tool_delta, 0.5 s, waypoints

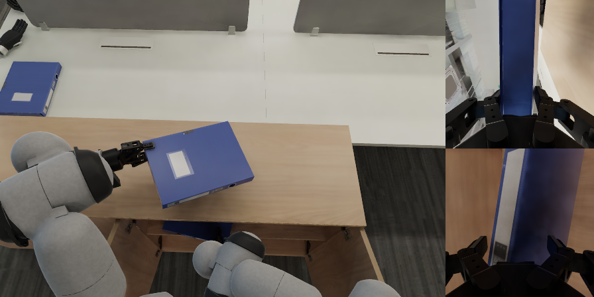R -20 1488 308, -3 62 78, -3 -78 62, 85. L -241 933 482, 95 0 32, 0 100 0, 40. Camera 1504, 0 89 46, 100 0 0

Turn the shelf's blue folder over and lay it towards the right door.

R504509498499500500499 L501500500500500500460
